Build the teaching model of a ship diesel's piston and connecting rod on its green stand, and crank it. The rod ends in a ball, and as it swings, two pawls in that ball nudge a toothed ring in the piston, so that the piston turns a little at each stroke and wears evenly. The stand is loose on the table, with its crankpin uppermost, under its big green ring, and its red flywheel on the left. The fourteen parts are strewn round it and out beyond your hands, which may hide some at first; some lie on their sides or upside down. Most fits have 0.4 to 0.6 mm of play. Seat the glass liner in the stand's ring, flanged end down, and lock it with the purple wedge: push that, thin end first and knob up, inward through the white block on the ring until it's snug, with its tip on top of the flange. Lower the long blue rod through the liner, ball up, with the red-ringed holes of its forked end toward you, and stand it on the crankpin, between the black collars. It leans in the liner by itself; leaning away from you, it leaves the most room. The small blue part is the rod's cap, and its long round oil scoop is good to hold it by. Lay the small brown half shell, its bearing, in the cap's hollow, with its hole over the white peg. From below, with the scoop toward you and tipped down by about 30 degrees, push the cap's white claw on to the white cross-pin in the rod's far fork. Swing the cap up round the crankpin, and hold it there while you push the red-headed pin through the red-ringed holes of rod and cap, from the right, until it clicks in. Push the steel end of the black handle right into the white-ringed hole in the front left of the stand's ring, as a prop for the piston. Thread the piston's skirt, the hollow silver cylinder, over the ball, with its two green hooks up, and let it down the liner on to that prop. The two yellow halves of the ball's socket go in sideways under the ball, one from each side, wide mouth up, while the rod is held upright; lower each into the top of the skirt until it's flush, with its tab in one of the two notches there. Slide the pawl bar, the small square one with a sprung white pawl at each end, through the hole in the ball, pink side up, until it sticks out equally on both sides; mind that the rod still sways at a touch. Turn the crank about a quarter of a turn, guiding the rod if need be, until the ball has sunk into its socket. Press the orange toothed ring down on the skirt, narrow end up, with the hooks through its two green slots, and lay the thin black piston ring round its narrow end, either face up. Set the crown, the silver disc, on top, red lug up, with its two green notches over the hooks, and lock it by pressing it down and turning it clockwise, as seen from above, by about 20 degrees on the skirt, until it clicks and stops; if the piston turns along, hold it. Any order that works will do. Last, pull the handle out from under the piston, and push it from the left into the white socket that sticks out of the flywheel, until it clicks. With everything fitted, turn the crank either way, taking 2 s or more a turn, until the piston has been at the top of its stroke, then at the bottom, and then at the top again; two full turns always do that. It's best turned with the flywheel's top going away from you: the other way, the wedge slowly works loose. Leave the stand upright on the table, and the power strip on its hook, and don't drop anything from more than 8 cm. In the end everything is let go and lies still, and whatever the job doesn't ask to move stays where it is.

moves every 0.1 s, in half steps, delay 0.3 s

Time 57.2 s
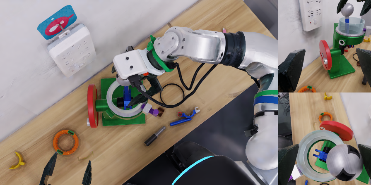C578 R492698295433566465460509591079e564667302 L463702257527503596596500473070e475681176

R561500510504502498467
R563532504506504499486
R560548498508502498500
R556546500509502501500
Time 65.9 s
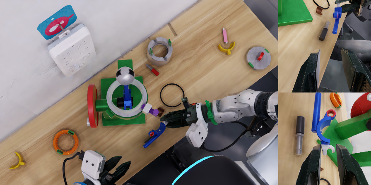C578 R517746281408537485461427556017e587693280 L491741257567546559574448457027e468692193

R475496480519482515490 L504502501
R486500485513486509490 L504500501
R486500488512488508490
R486500488512490508490 L504498501
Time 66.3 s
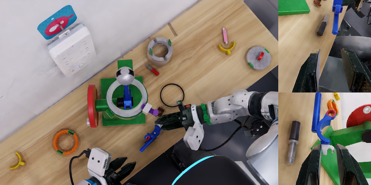C578 R513745279407531480464418544017e584695280 L494746256569548554572444459027e469694195

R484498484512488511490
R485498487512488511490
R484498489513488509490
R488500489510490507490
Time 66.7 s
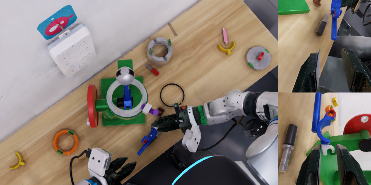C578 R511745278406527478466414538017e582696280 L494746256569548554571443459027e469694195

R493500493507492505490
R496500495503496502490
R497498493
R496498492
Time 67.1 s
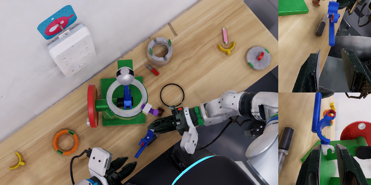C578 R508745277406523475469410530017e580697281 L495746256570548553571444458027e469694196

R498498492
R499500494
R498498496
hold
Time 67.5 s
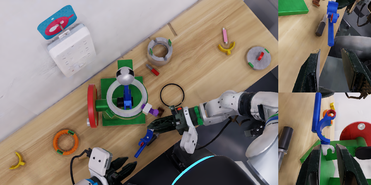C578 R508745277406523474470409529017e579698281 L495746256570548553571444458027e469694196

hold
hold
hold
L508508506
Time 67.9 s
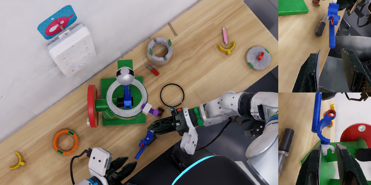C578 R508745276406523474469409529017e579698281 L495746256570548553571444458027e469695196

L515512510500502500500
L516514511
L514514507
L513514506
L513512506
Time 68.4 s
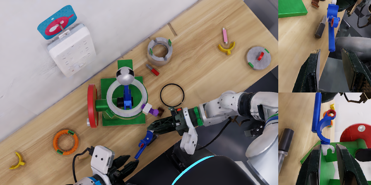C578 R508745276406523474469409529017e579698281 L496746257570548553571444457027e469695196

L512512508
L512512508
L510510507
L506506502
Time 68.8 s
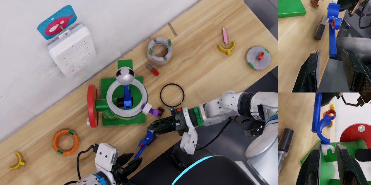C578 R508745276406523474469409529017e579698281 L498748259570548553571444457027e470697198

L503502499
L503502499500500500473
L503502499500500500473
L503502499500500500487
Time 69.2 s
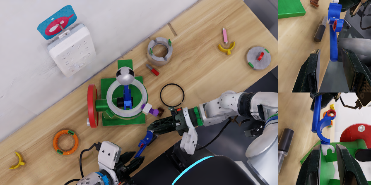C578 R508745276406523474469409529017e579698281 L500750260570548553571444457027e471699199

L500502500500500500491
L500500500500500500491
L500502500500500500491
L500500500
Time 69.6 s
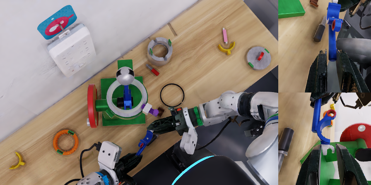C578 R508745276406523474469409529017e579698281 L500750260570548553571444457010e471699199

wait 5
R498498499500498500516
R498498499500498500516
R500500500500500500512
R501504506
R501504506
R501504503
